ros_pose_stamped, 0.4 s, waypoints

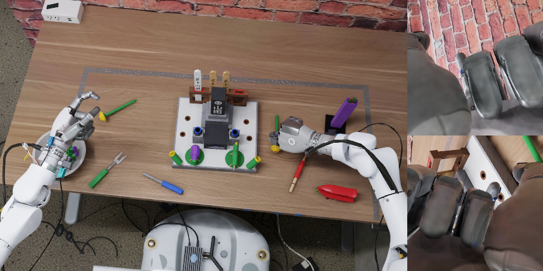R 537 -211 105, 59 8 -80, -11 -98 -17, 24, tips -24 -147 238, -21 -179 239, -2 -142 143, 18 -144 136, 36 -150 126. L 480 327 320, 39 -90 21, 87 28 -40, 38, tips -49 140 233, -47 185 233, -14 143 136, 7 145 130, 26 151 122. Camera -9 -10 1352, 38 4 -92, 10 -100 0
right_pose: {position: {x: 0.5371, y: -0.2108, z: 0.1054}, orientation: {x: -0.946, y: 0.077, z: -0.307, w: 0.065}}
right_gripper: {position: 0.0245}
right_thumb: {thumb_x: -0.0235, thumb_y: -0.1468, thumb_z: 0.2383}
right_index: {index_x: -0.0210, index_y: -0.1785, index_z: 0.2388}
right_middle: {middle_x: -0.0021, middle_y: -0.1423, middle_z: 0.1427}
right_ring: {ring_x: 0.0179, ring_y: -0.1443, ring_z: 0.1364}
right_little: {little_x: 0.0359, little_y: -0.1505, little_z: 0.1255}
left_pose: {position: {x: 0.4799, y: 0.3271, z: 0.3198}, orientation: {x: 0.229, y: 0.586, z: -0.552, w: 0.547}}
left_gripper: {position: 0.0379}
left_thumb: {thumb_x: -0.0487, thumb_y: 0.1398, thumb_z: 0.2325}
left_index: {index_x: -0.0471, index_y: 0.1849, index_z: 0.2329}
left_middle: {middle_x: -0.0135, middle_y: 0.1430, middle_z: 0.1357}
left_ring: {ring_x: 0.0069, ring_y: 0.1451, ring_z: 0.1305}
left_little: {little_x: 0.0256, little_y: 0.1515, little_z: 0.1216}

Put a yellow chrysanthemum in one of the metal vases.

right_pose: {position: {x: 0.5430, y: -0.2006, z: 0.0297}, orientation: {x: -0.944, y: 0.012, z: -0.331, w: -0.004}}
right_gripper: {position: 0.0234}
right_middle: {middle_x: -0.0021, middle_y: -0.1422, middle_z: 0.1428}
right_ring: {ring_x: 0.0178, ring_y: -0.1444, ring_z: 0.1363}
left_pose: {position: {x: 0.4825, y: 0.3327, z: 0.3208}, orientation: {x: 0.255, y: 0.590, z: -0.535, w: 0.548}}
left_gripper: {position: 0.0403}
left_thumb: {thumb_x: -0.0485, thumb_y: 0.1403, thumb_z: 0.2324}
left_index: {index_x: -0.0469, index_y: 0.1845, index_z: 0.2328}
left_middle: {middle_x: -0.0136, middle_y: 0.1430, middle_z: 0.1357}
left_little: {little_x: 0.0256, little_y: 0.1516, little_z: 0.1215}
